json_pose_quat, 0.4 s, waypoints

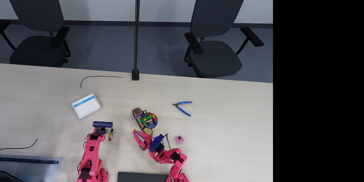R 168 26 118, 63 77 8, 78 -63 0, 5. L 198 190 71, 53 2 -85, -84 16 -52, 15. Camera -105 24 878, 57 0 -82, 4 -100 3
{"right": {"position": [0.168, 0.026, 0.118], "rotation": [0.317, -0.612, -0.289, -0.664], "gripper": 0.005}, "left": {"position": [0.198, 0.190, 0.071], "rotation": [0.216, -0.625, 0.731, -0.170], "gripper": 0.015}}

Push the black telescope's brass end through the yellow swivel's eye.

{"right": {"rotation": [0.317, -0.613, -0.290, -0.663], "gripper": 0.000}, "left": {"position": [0.205, 0.200, 0.055], "rotation": [0.276, -0.367, 0.884, -0.084], "gripper": 0.014}}
